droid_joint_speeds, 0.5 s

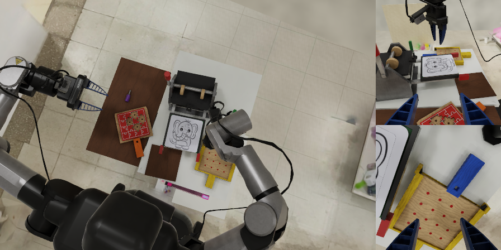R joints -119 -62 102 -92 62 -76 101, 397 -166 116, 0 0 -100, 61 -79 0, 48. L joints -26 92 -25 -78 -9 -86 10, 349 266 237, 8 -97 -21, -100 -9 0, 49. Camera 228 -119 1245, 16 8 -98, 41 -91 0

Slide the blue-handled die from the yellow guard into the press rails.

[0.15, 0.03, -0.06, 0.11, 0.09, 0.04, 0.59, 0.53, 0.00, 0.00, 0.00, 0.00, 0.00, 0.00, 0.00, 0.51]
